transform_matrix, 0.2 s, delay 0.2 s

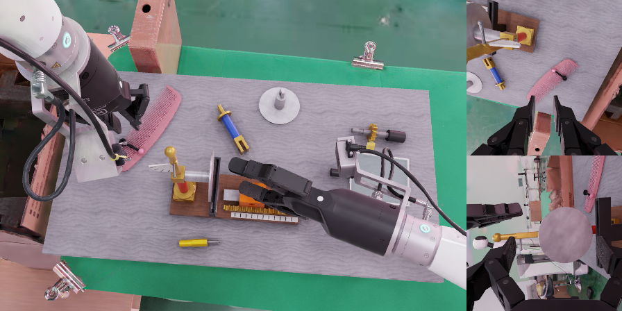R 441 17 317, 32 93 -18, -6 -17 -98, 90. L 493 181 366, 12 -6 -99, -23 97 -9, 23. Camera 232 3 990, 34 3 -94, 8 -100 0
right matrix: 0.944 -0.058 0.325 0.441 -0.330 -0.168 0.929 0.017 0.000 -0.984 -0.178 0.317; gripper: 0.090
left matrix: -0.966 -0.229 0.122 0.493 -0.238 0.969 -0.060 0.181 -0.105 -0.087 -0.991 0.366; gripper: 0.023

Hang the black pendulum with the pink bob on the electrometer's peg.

right matrix: 0.944 -0.059 0.326 0.441 -0.331 -0.166 0.929 0.017 0.000 -0.984 -0.176 0.318
left matrix: -0.989 0.065 0.136 0.497 0.064 0.998 -0.012 0.185 -0.137 -0.003 -0.991 0.355; gripper: 0.022
